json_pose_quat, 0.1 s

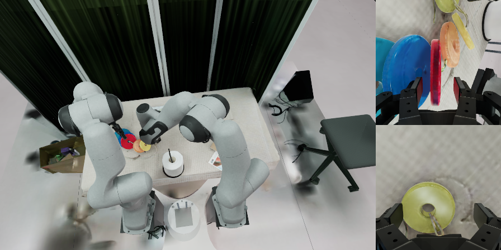R 400 183 23, -1 -1 -100, -72 -69 2, 85. L 392 359 73, -58 -48 -66, -48 -45 75, 40. Camera -199 -13 1188, 50 -3 -86, -6 -100 0
{"right": {"position": [0.400, 0.183, 0.023], "rotation": [0.006, 0.920, -0.391, -0.006], "gripper": 0.085}, "left": {"position": [0.392, 0.359, 0.073], "rotation": [0.369, 0.833, -0.371, -0.181], "gripper": 0.040}}

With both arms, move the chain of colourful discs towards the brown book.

{"right": {"position": [0.409, 0.192, 0.015], "rotation": [0.000, 0.917, -0.399, 0.001]}, "left": {"position": [0.397, 0.356, 0.071], "rotation": [0.368, 0.835, -0.374, -0.166]}}
